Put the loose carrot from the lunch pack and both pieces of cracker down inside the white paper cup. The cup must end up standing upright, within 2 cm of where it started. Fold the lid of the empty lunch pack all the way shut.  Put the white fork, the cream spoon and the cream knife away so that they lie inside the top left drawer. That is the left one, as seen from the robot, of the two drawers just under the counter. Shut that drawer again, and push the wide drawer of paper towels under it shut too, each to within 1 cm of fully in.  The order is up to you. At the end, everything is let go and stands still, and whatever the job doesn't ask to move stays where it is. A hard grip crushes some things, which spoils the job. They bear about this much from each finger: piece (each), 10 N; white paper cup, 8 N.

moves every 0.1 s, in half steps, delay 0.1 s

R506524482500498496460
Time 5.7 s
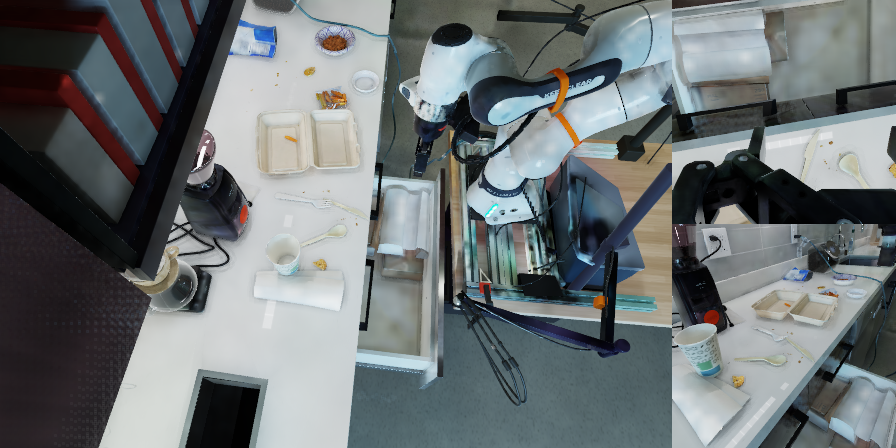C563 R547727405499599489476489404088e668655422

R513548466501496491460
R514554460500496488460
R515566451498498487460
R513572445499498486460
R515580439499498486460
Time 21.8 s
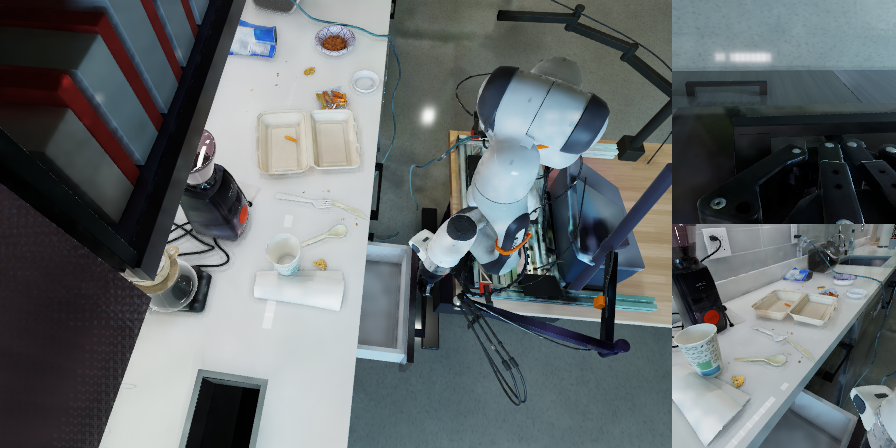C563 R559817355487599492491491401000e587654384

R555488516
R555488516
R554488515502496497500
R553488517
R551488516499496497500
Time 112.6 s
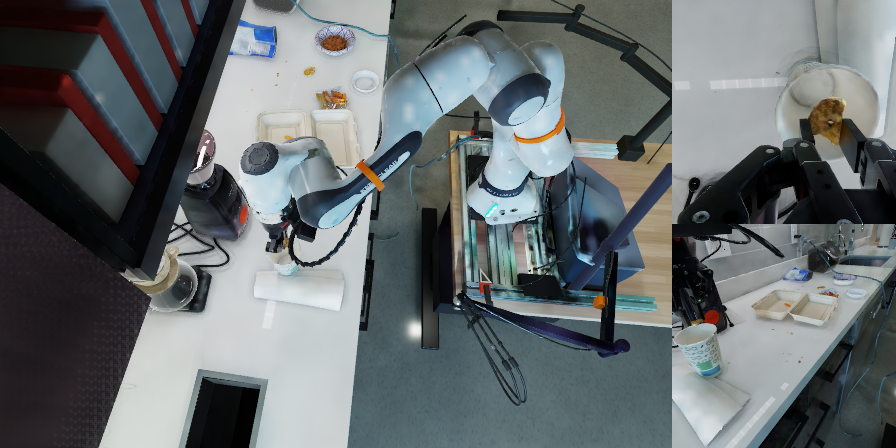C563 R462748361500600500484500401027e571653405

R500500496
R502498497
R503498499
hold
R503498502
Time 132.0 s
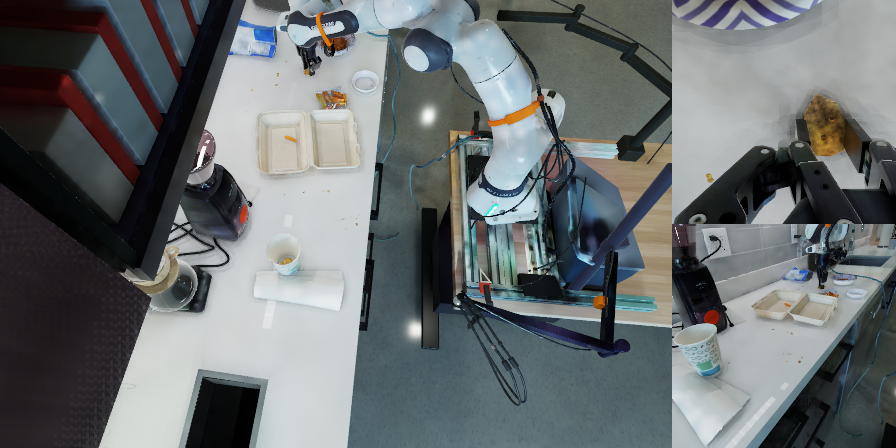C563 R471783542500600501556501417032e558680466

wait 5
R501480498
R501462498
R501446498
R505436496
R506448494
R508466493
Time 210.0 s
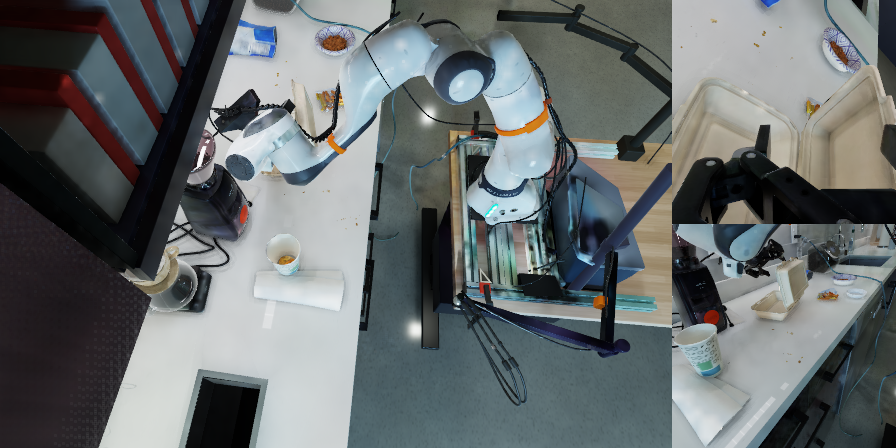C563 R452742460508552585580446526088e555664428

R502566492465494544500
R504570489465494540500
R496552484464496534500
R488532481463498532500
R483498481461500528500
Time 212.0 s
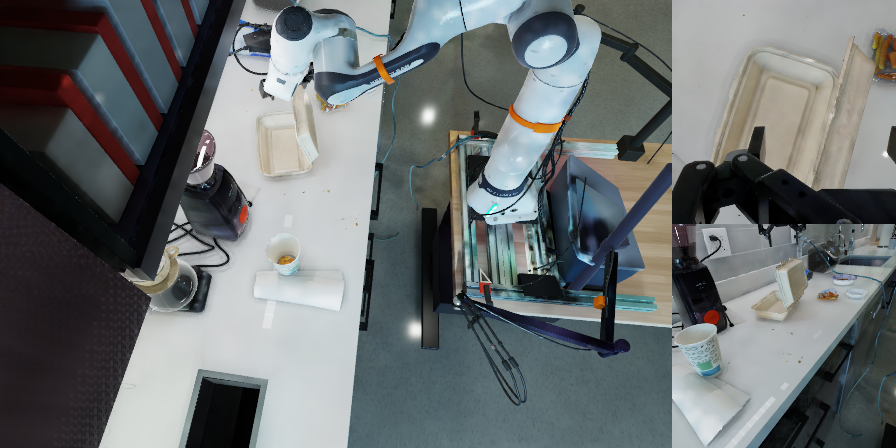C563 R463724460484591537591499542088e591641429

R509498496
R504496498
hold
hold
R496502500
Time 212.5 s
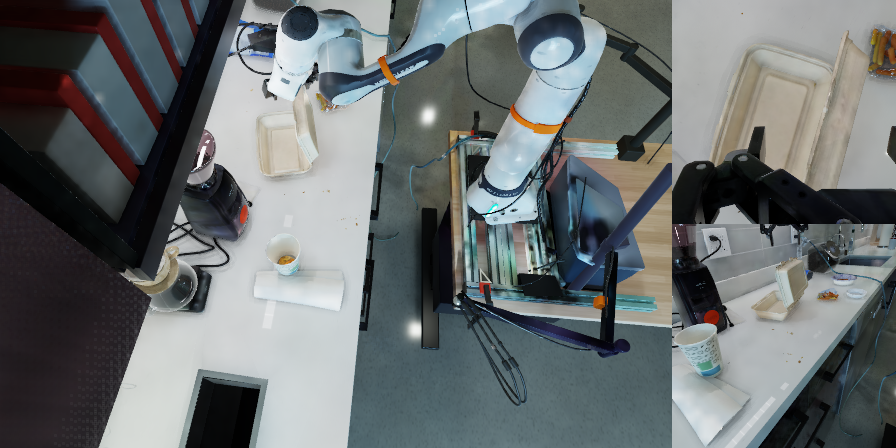C563 R464724460483591537591500542088e593640428

R496502500
R496502500
R496502500
R496502500
R496502500
R496502500
R496502500
R496502500
R496502500
R496500500
R496498500
R496498500
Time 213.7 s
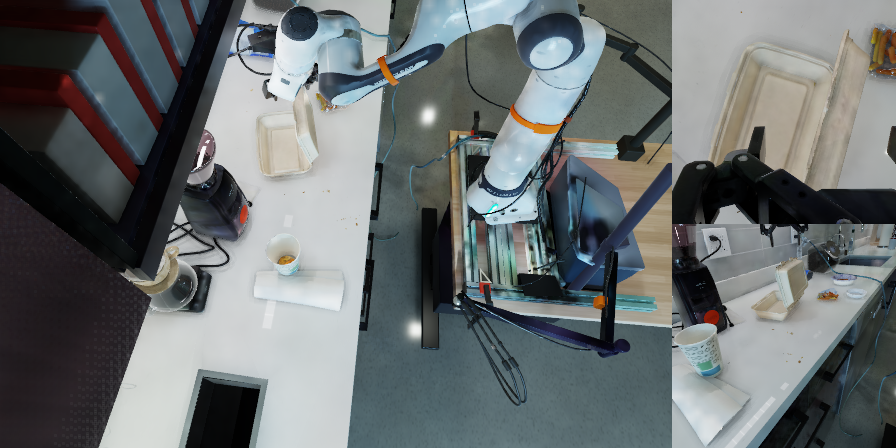C563 R464724460483591537591499542088e593641428

R496498500
hold
hold
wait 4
R511522513503502490500
R522546527507504481500
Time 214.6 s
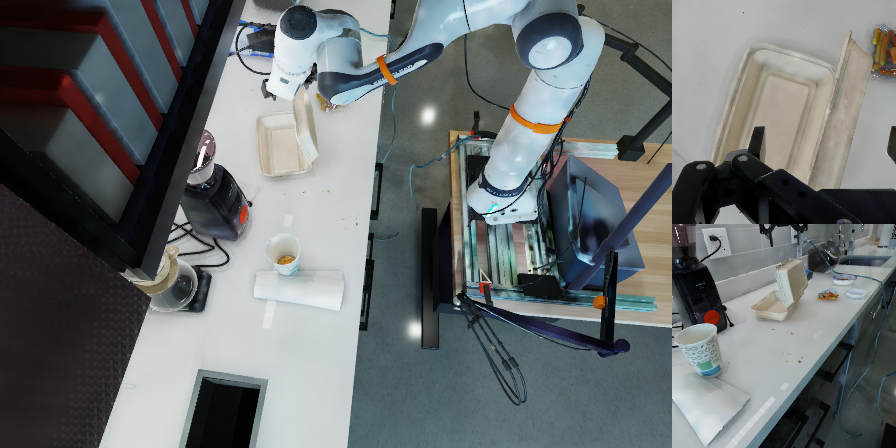C563 R464724460484592537591500542088e591641429

R527564537511506474500
R523570539512508472500
R514566531511508474500
R506560525509510477500
R501554519510510478500
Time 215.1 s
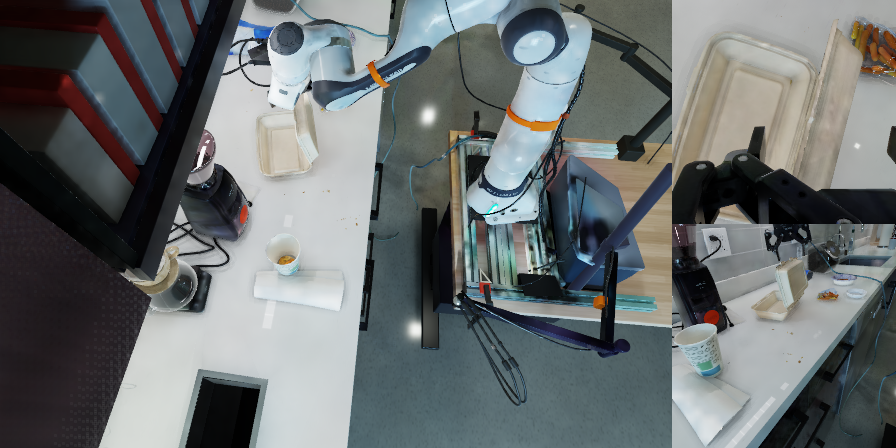C563 R468737465499592540590484540088e585644434

R497550517509510480500
R486540513511510481500
R473530510511510481500
R460516509513510482500
R452508507512508484500
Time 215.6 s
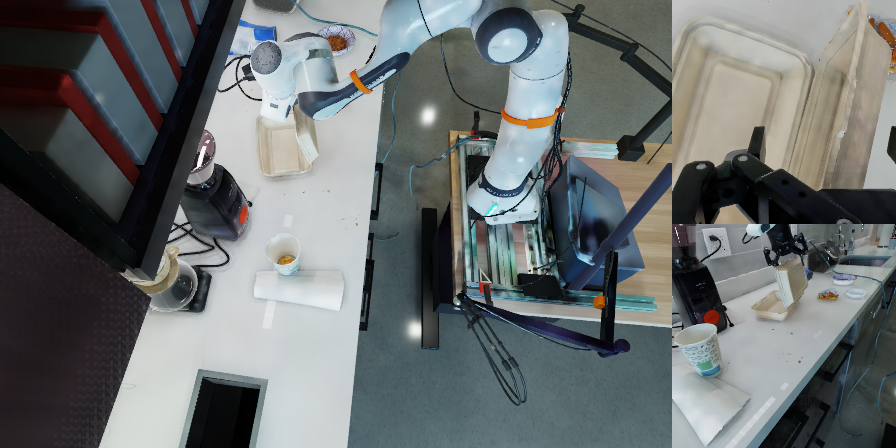C563 R466745465511590543588471537088e574651438

R448506506511508485500
R446506505511508485500
R448510506511508490500
R449514505510506492500
R453520505507506495500
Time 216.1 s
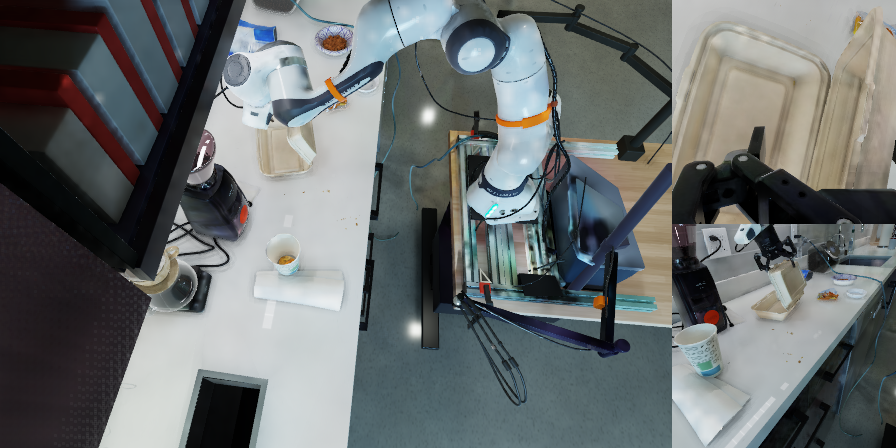C563 R457748464518587545586464535088e562660440

R455522506508504498500
R461526507506504501500
R465528508507502504500
R466524506505502507500
R463520504504502514500
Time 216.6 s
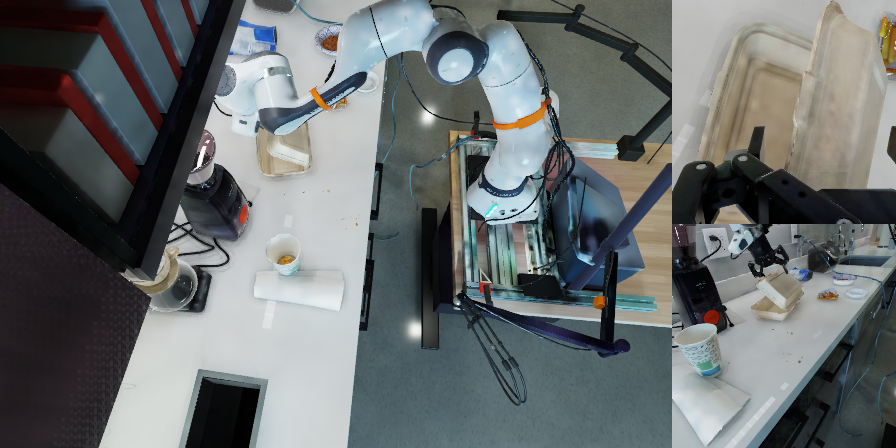C563 R451754463519588544586463536088e555667440

R467510504505502512500
R466504506504502514500
R466500506504502514500
R466498506503500515500
R474498508505502512500
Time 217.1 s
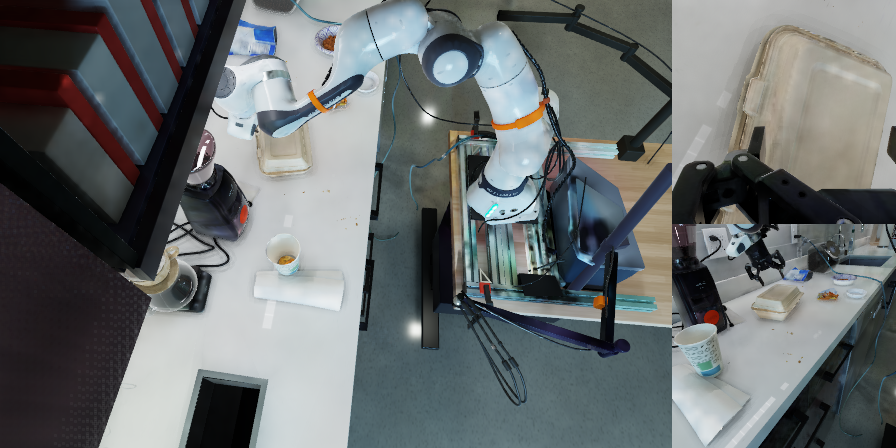C563 R446757462513590542588470537088e553669441

R478498510505502512500
R478498510503502511500
R476500509503502511500
R476500509502502513500
R478500510503502511500
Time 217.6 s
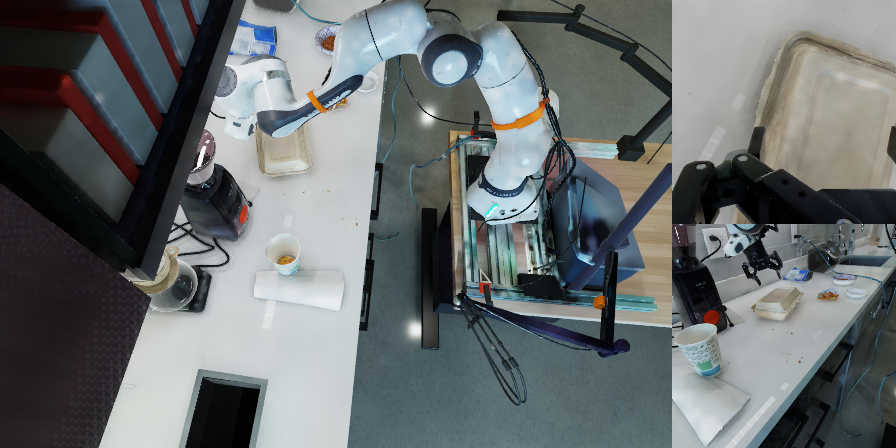C563 R442757461509591541589474538088e553669441

R484500512504502509500
R490498513505502507500
R493498512506504506500
R495496513504504505500
R495496513504504505500
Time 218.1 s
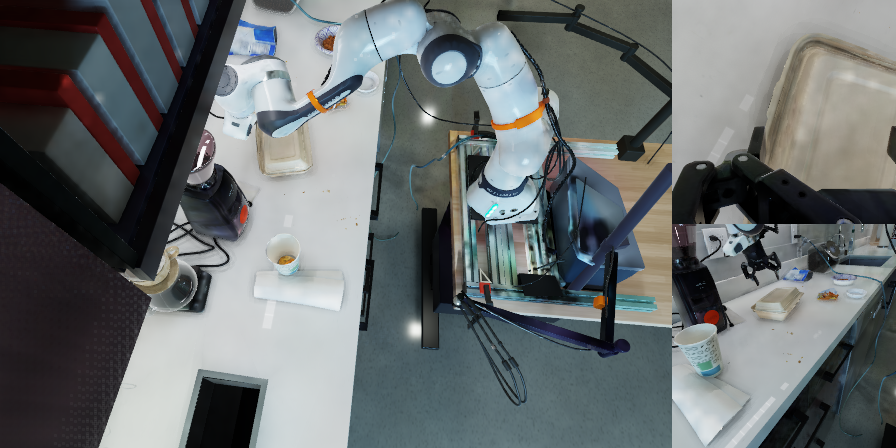C563 R441758461507591541589476538088e553670441

R496496511
R496498507
hold
hold
hold
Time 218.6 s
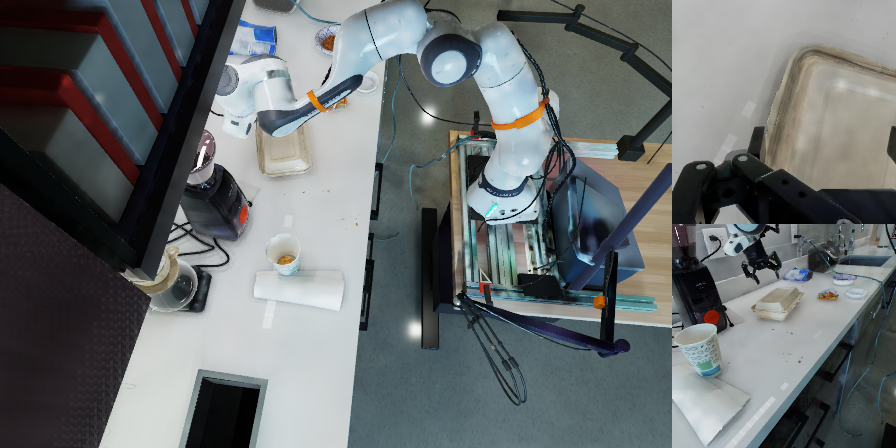C563 R440757463506590542590477536088e554669442

hold
R523472500499498506500
R546444501496496511500
R575412502494496515500
R606388502493496517500
R627378498492496518500
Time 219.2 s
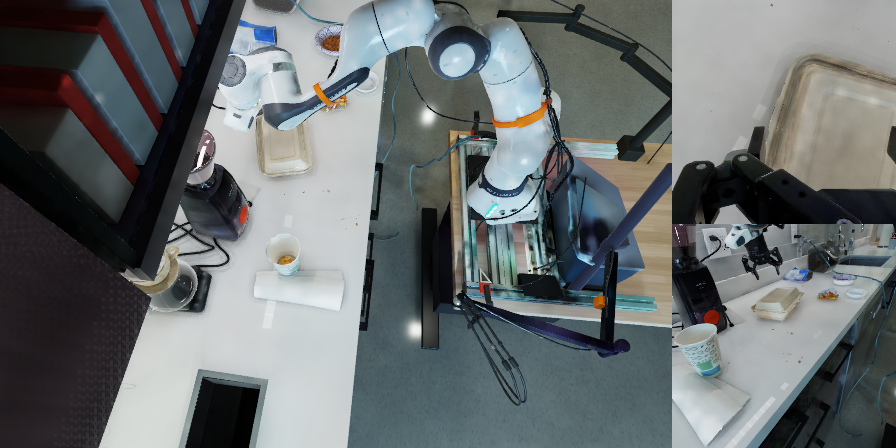C563 R441749464497592540592486538088e561662442

R611412496494494510500
R619418495495494509500
R593454492497494505500
R571476490
R552494491
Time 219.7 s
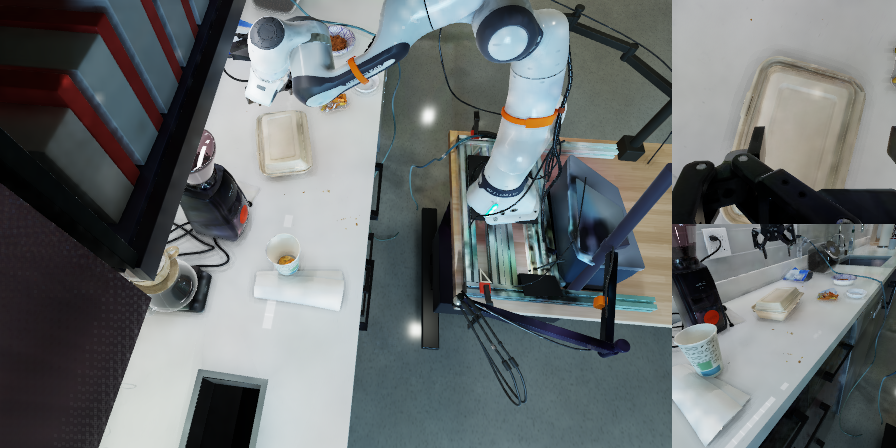C563 R453734465489592537592495539088e577648439

R538504490
R529506489
R523502493
R514496496
R506494497
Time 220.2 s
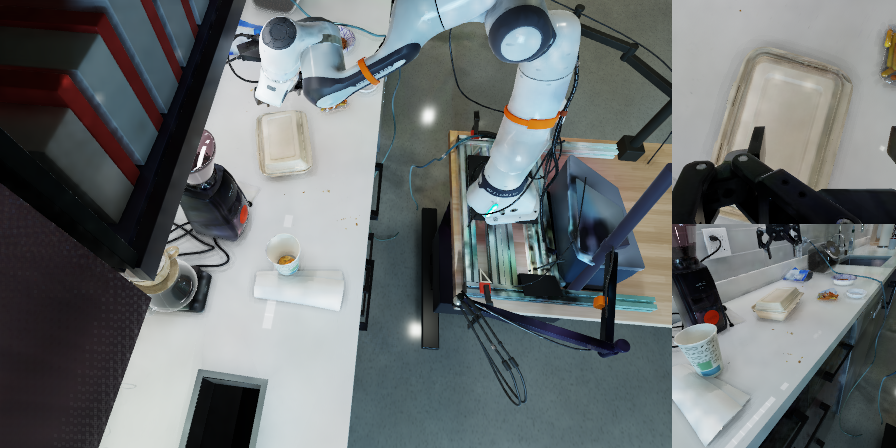C563 R458734464489592536591495541088e582645436

R501494498
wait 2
R497502501
R497502501
R496502500
R496502500
R496502500
R496502500
R496502500
R496502500
R496502500
R496502500
R496502500
R496500500
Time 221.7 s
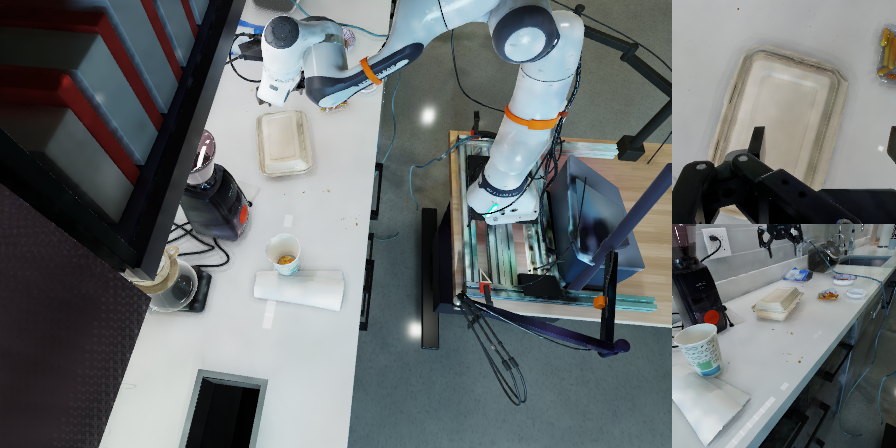C563 R459734464489592536591495541088e583645435

R496500500
R496498500
R496498500
hold
hold
hold
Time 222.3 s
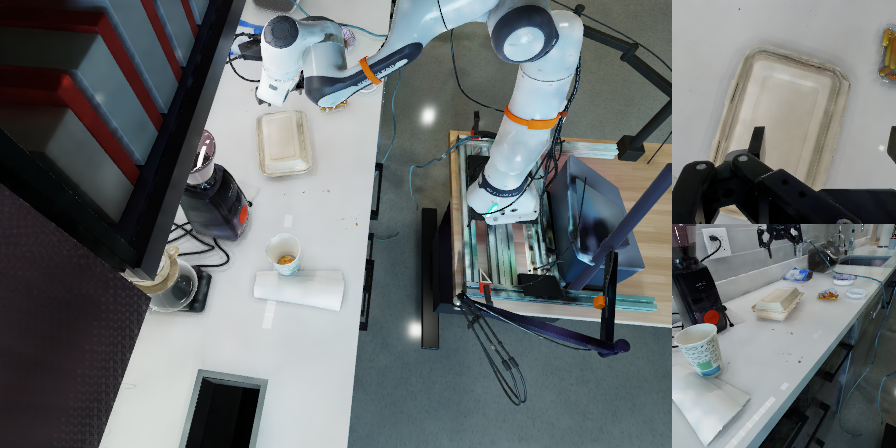C563 R459734464489593536591495541088e583645436

hold
hold
hold
hold
hold
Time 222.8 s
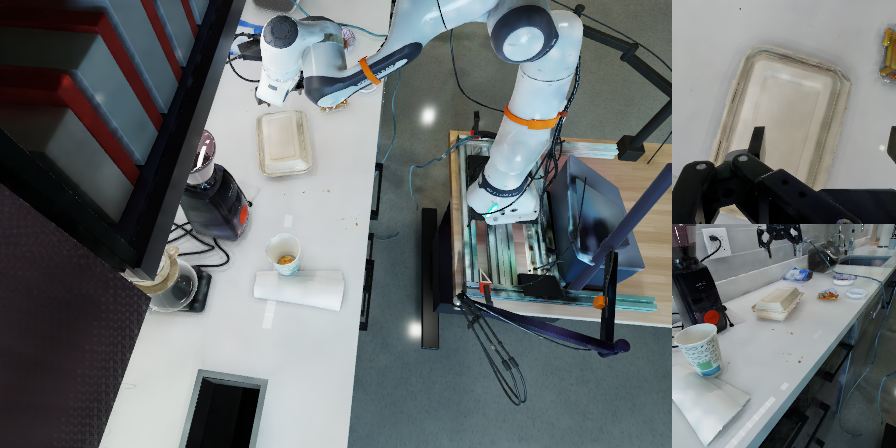C563 R458734464489593536591495541088e583645436

hold
hold
hold
hold
hold
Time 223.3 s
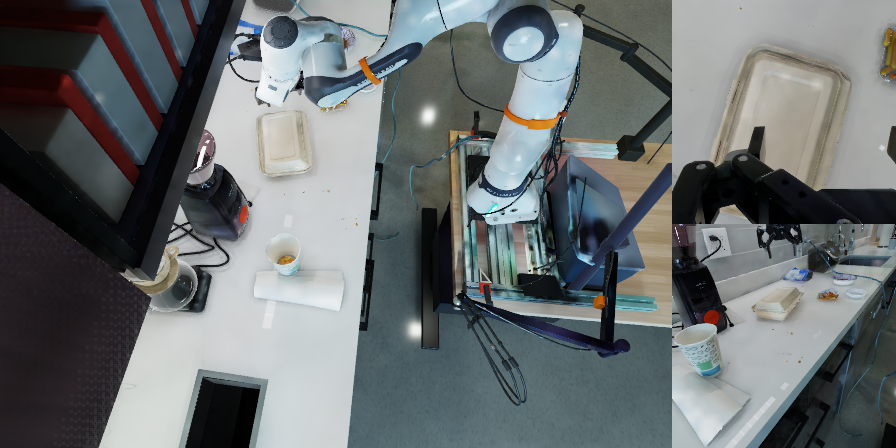C563 R458734463488593536591495541088e583645436

hold
hold
hold
hold
hold
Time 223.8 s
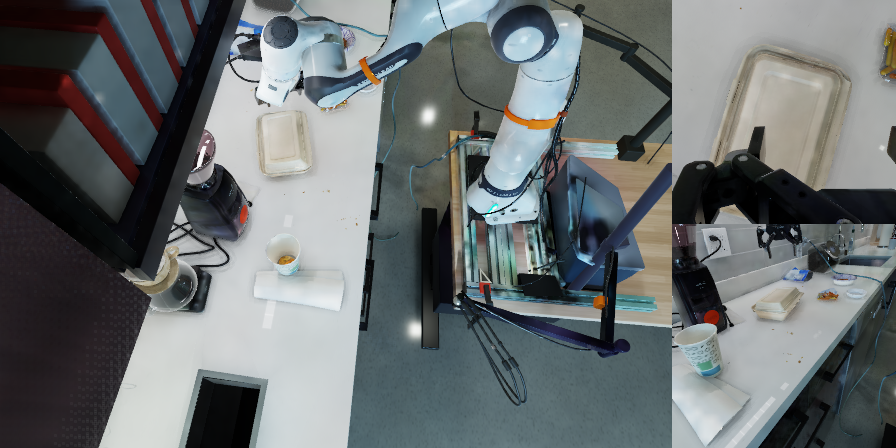C563 R458734463488593536591495541088e583645436

done
